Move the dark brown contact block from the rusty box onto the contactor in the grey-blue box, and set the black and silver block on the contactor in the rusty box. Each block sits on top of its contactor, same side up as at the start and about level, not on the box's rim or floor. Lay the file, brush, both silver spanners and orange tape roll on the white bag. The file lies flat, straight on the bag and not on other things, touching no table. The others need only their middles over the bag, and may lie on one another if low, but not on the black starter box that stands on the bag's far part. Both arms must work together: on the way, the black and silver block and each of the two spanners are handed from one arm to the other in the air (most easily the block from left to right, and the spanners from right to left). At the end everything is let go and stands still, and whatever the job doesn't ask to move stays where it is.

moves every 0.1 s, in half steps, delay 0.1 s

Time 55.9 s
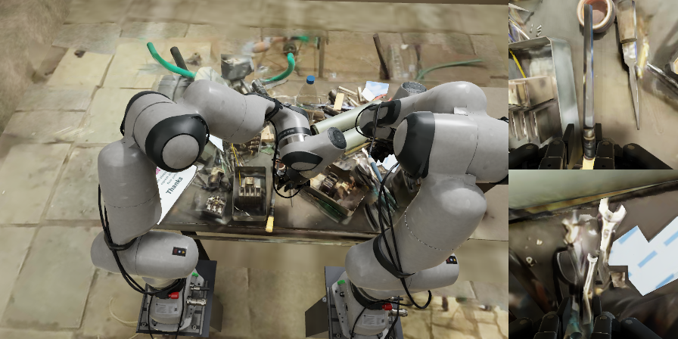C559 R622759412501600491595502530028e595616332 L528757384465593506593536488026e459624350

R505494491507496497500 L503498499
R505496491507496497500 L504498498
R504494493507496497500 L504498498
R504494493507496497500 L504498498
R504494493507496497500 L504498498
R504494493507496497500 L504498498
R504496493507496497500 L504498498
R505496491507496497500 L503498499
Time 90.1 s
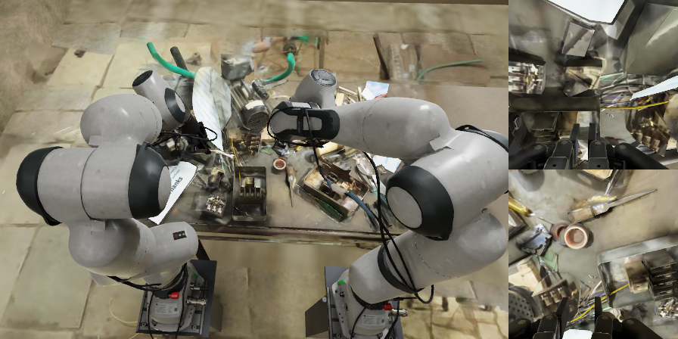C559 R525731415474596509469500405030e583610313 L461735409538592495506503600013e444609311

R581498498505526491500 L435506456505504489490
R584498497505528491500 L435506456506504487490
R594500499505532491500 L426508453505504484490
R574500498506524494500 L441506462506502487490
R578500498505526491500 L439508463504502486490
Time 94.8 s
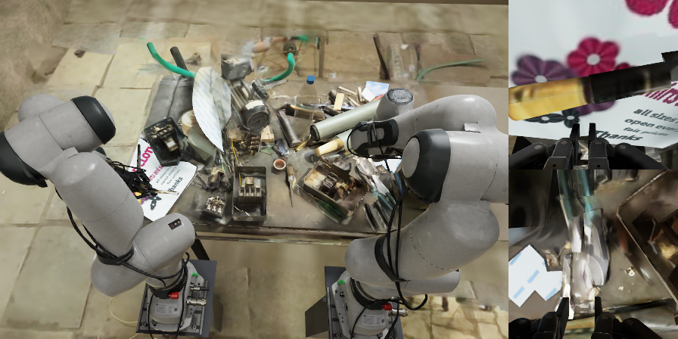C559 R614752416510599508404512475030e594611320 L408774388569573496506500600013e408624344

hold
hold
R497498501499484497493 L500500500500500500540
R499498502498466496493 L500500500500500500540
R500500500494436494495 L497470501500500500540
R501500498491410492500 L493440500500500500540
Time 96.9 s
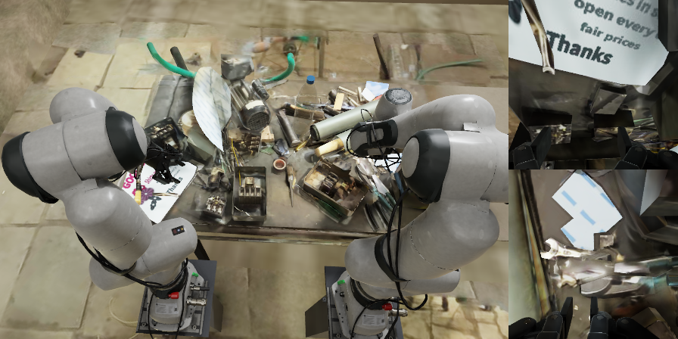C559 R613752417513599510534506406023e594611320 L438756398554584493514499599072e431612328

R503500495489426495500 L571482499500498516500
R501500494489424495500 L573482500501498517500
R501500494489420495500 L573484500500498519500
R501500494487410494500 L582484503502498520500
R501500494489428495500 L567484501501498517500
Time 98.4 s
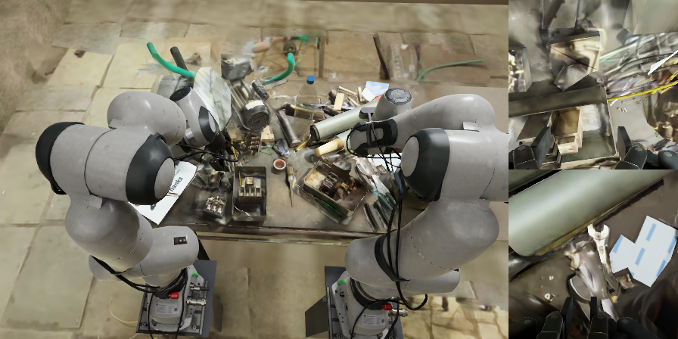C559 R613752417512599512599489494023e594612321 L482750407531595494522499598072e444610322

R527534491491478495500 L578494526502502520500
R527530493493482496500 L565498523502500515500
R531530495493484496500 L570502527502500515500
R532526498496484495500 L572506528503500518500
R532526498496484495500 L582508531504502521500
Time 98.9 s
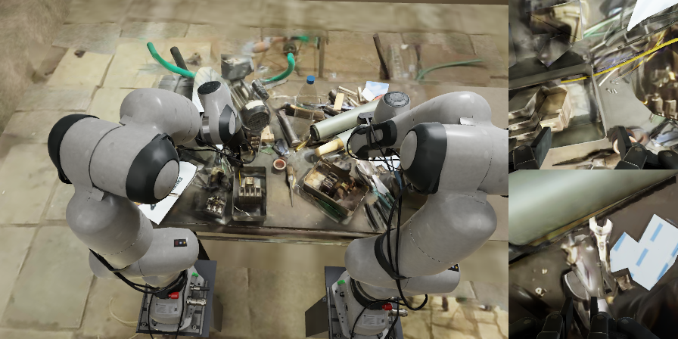C559 R615757415513599509599487503023e595613325 L495748410522597495525500597072e446611325

R526520499498486496500 L570508527504502516500
R523516500498488496500 L574516529502500515500
R521512501498488496500 L574524529502500515500
R521510501498488499500 L581530533504500516500
R519506500498490499500 L568526527503500514500
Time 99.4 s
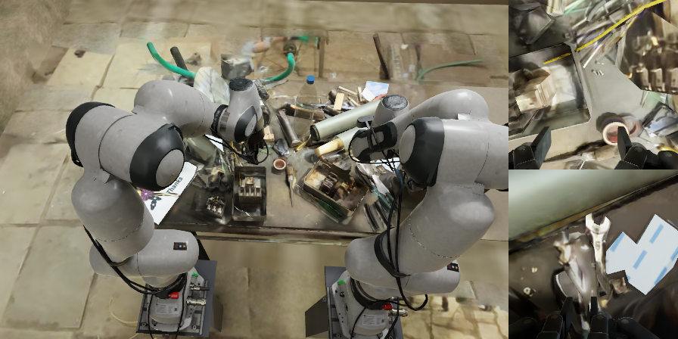C559 R617761415515599508599485508023e596614328 L509749414512599497528500596072e448614334

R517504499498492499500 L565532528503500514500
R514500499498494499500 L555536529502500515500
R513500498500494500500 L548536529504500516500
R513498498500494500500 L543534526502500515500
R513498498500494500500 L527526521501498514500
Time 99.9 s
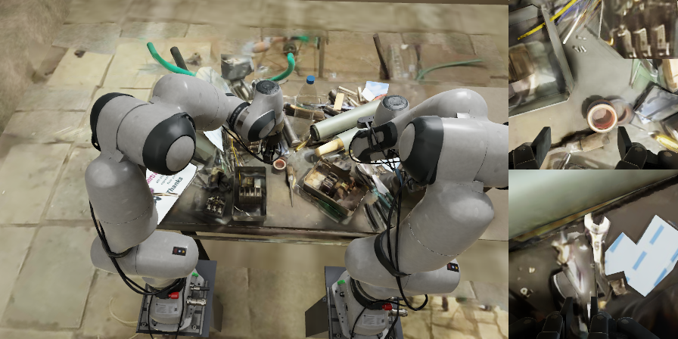C559 R618761415515599507598485509023e596614329 L522754417507600499530499595072e452619344

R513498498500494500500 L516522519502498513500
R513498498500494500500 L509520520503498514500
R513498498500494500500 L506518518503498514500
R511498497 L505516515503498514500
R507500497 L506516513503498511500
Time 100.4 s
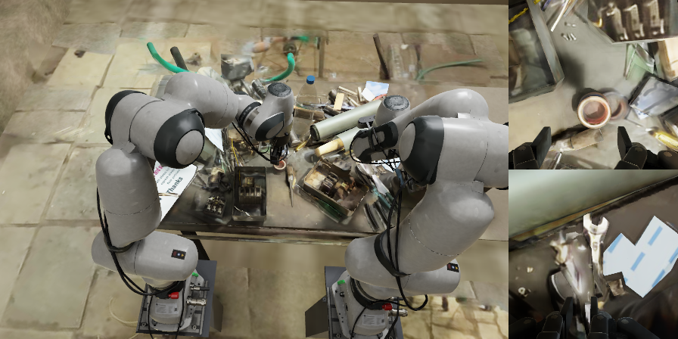C559 R619761415515599508598485510023e596614329 L527758418504600499531500595072e455623350

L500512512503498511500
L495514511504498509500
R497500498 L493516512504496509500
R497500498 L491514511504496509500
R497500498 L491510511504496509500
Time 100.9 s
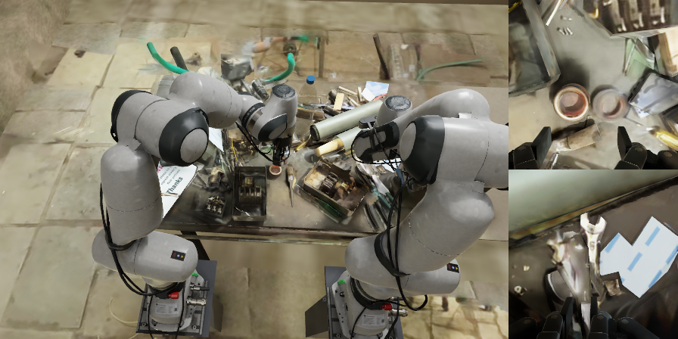C559 R620761415515599508598484512023e596614329 L529761418503600498531501595072e457625352

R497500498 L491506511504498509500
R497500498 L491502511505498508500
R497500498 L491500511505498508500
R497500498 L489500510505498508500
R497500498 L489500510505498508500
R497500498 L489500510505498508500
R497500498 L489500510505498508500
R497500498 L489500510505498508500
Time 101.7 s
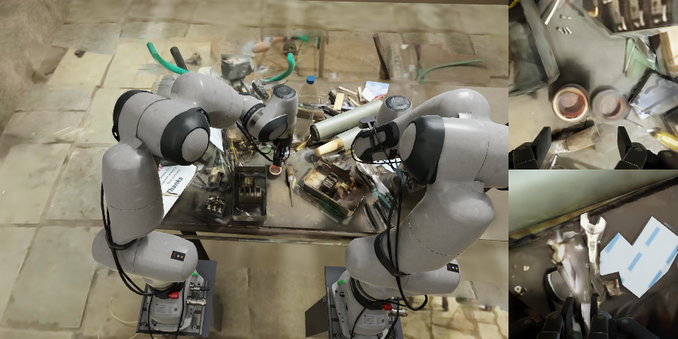C559 R620761415515599508598484512023e596614329 L529762419502600498531501595072e457626353

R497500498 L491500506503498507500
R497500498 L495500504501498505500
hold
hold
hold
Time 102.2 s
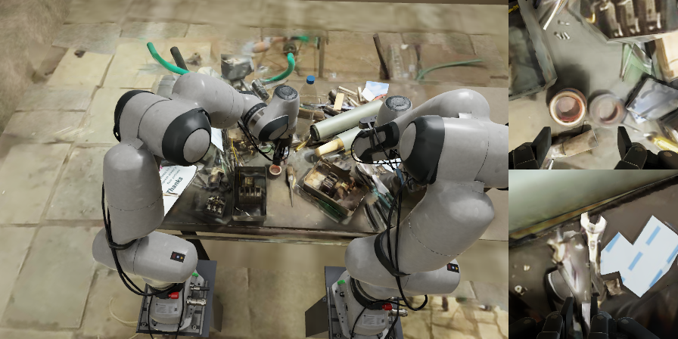C559 R620761415515599508598485511023e596614329 L528762420500600500530500595072e458626353

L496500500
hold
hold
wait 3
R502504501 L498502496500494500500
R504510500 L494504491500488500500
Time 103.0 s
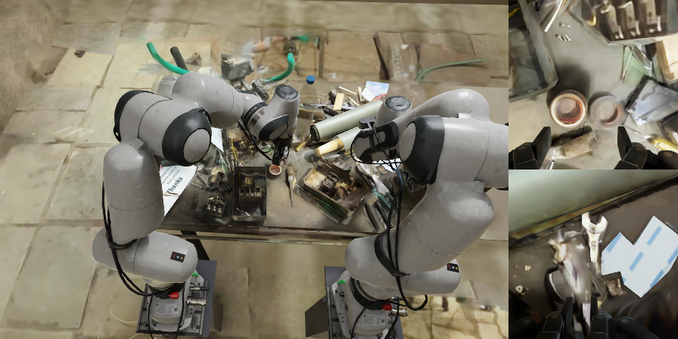C559 R619762415514599508598485512023e596615329 L528762420499600500530501595072e458626353

R504512500 L493506489500488500500
R507518500 L490508485500484500500
R511522502498500499500 L489508479500482500500
R512524503 L486508477500482500500
R514526504 L487510476501482498500
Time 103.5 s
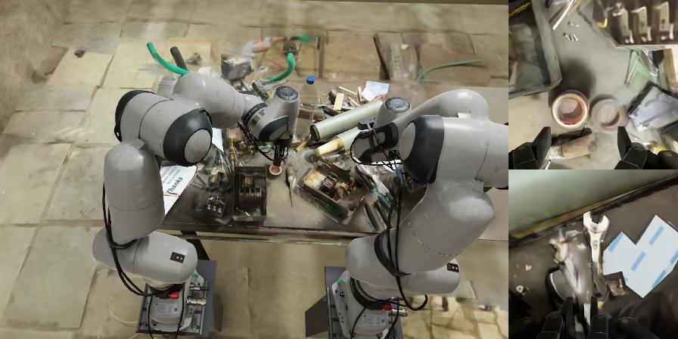C559 R619763414514599508598485512023e597615330 L527762419498600499521501598072e458626353

R517528506 L484510476501480498500
R519526507 L486508477502480497500
R519526507497502498500 L487508478502482497500
R520526510 L487508478503482495500
R520524512 L489506479503484495500
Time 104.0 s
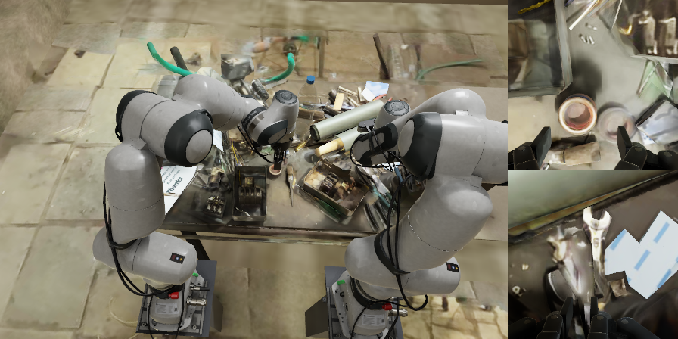C559 R619766414514599507598486511023e597616332 L526765417497600498510502599072e459626353

R522524514 L488508481503490495500
R522526514 L490510482502494497500
R522526514 L492510483502496497500
R525526513 L492512486
R525526513 L496514488
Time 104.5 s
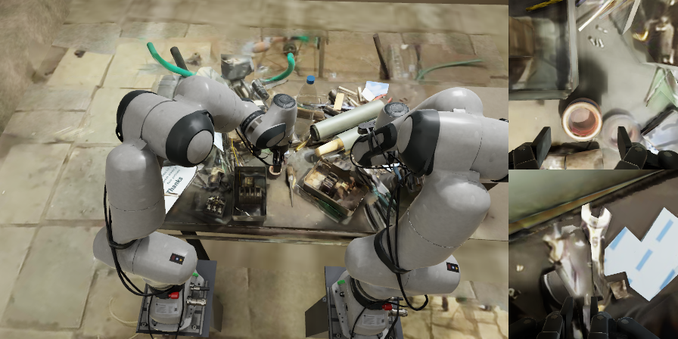C559 R620769414513599507598486511023e598617335 L524767415497600498505502600072e459626353

R525524513 L496516491
R526524511 L498520492
R528524512 L498522492
R529524510 L497522493
R530524509 L497522493
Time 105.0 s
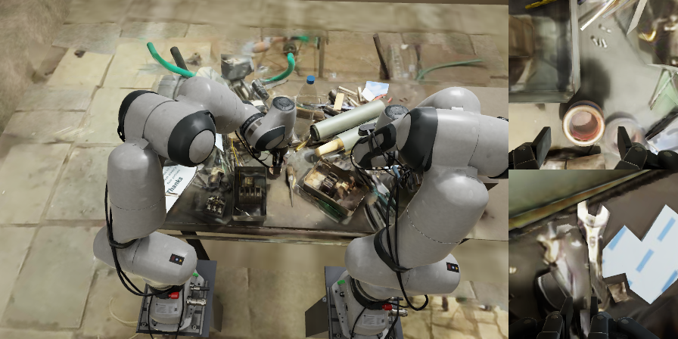C559 R621772414513599506599486510023e598618337 L524770415497600498505502600072e460627353

R529524506 L499522495
R527524505 L499520495
R527522505 L499520495
R527522502 L499520495
R527520502 L500520496
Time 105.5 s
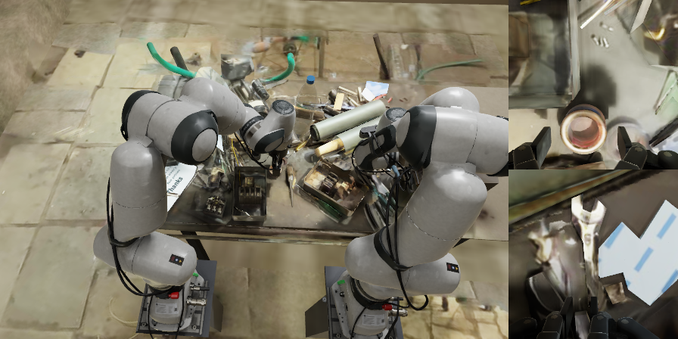C559 R623774413513599506599486510023e599620339 L524773414497600498505502600072e460629355

R524518503 L500520496
R520518505 L500520496
R517516506 L502520497
R517516506 L501520498
R517518506 L501520498
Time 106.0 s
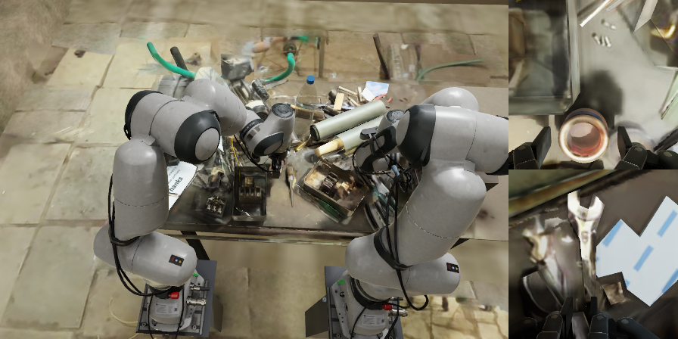C559 R624776413513599506599486510023e600620340 L524777414497600498505502600072e461630356

R519516507 L503516499
R519518507 L503510499
R518518509 L503506499
R518520509 L504502500503500495500
R518520509 L504500500503500495500
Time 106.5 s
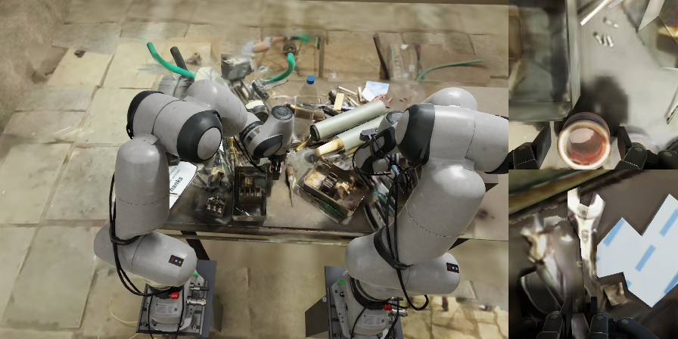C559 R624777412513599506598486510023e600621341 L523779414497600498505502600072e462631357

R517518510
R517514510
R517512510
R517510510
R517510510 L498502496
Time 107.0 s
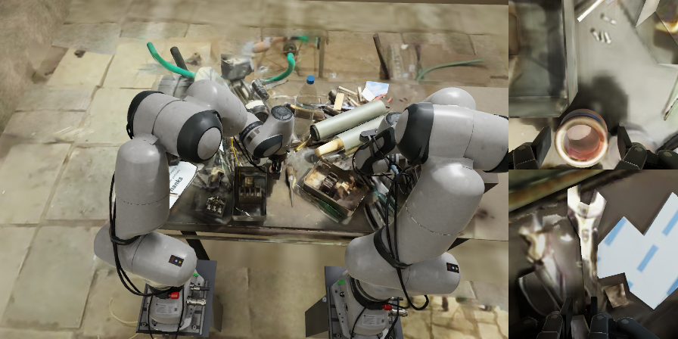C559 R624778412513599506598486511023e600622342 L524779414498600499505501600072e462631358

R515510509 L496500495
R515510509 L495500497
R514510508 L495498497
R512508507 L497498498
R510508506 L497498498
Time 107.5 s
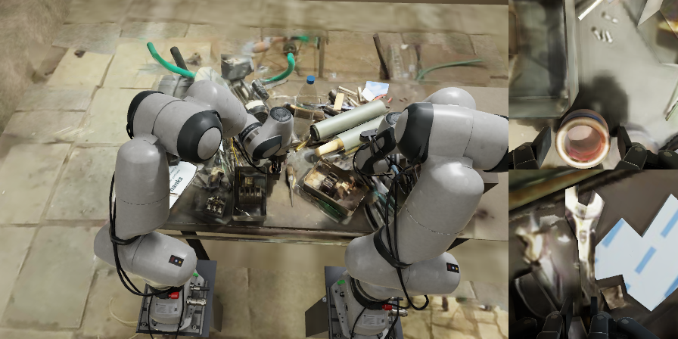C559 R625779413514599506598486512023e600622343 L524779414499600499505501600072e462631358

R509506505 L497498498
R507506504 L497498498
R505504503 L497498498
R505504503 L497496498
R505504503 L496496500
R505504503 L497496501
R505504503 L497496501
R505502503 L497496501
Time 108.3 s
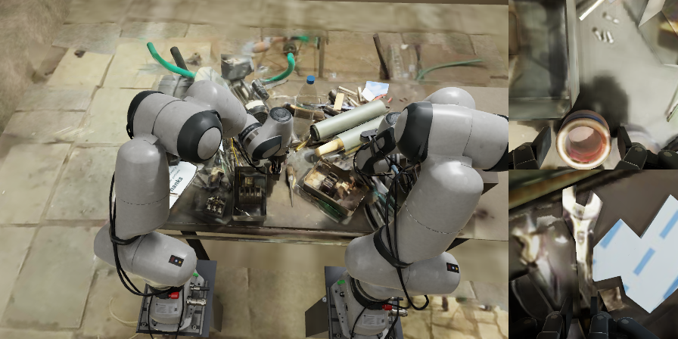C559 R626779413514599506598485512023e600622343 L524780414499600499505501600072e462631358

R505504503 L497496501
R503504502 L497496501
R503504502 L497496501
R502504501 L498496499
L498496499
L498496499
L498496499
L498496499
L498496499
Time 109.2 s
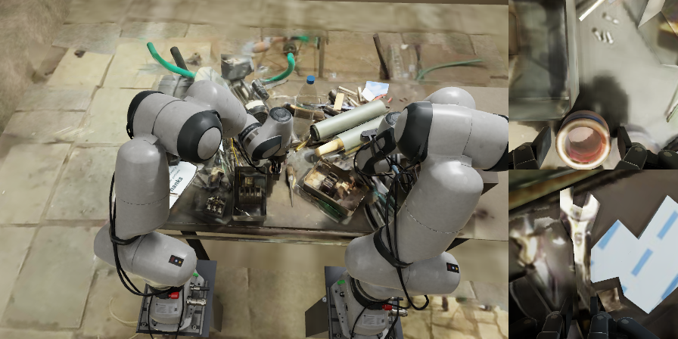C559 R626779413515599506598485511023e600622343 L524780414499600499504501600072e462631358

L498496499
L498496499
L498496499
hold
hold
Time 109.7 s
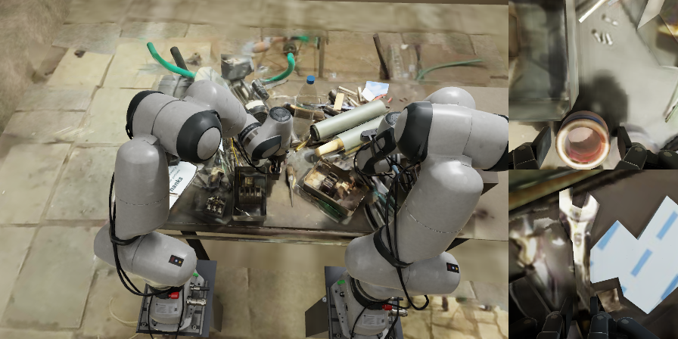C559 R626779413515599506598485511023e600622343 L524779414499600499504501600072e462631357

hold
hold
hold
R503502499498500499478 L501502498500500500460
R503502499498500499478 L501502498500500500460
R503502499498500499481 L503500499500500500460
